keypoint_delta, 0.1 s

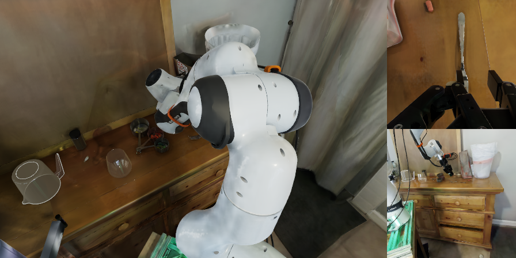R 12 772 751, 43 87 22, 42 3 -91, 36. Camera 860, -1 73 69, 100 1 0

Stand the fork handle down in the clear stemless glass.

R504508507505496504510494496
